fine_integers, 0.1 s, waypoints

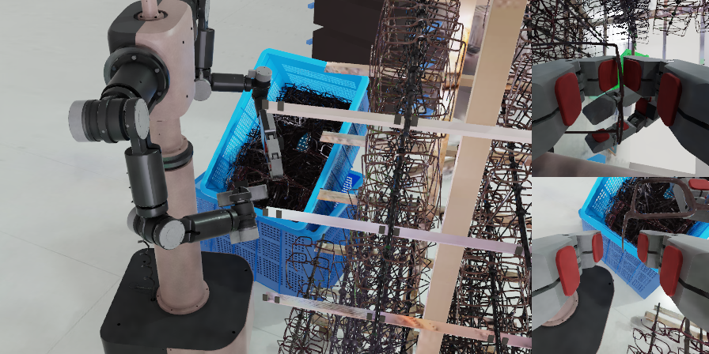R 230 47 682, -8 81 -58, 97 19 13, 52. L 337 70 743, 24 -94 -23, -6 -25 97, 8. Camera 448 -1503 1821, -8 82 -56, 100 10 0
22984,4722,68195,-14257,-18503,-8787,5235,33749,6952,74301,18035,1207,2652,838

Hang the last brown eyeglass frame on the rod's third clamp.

22918,4994,68040,-14246,-18519,-8795,5330,33684,7000,74274,18054,1192,2647,796
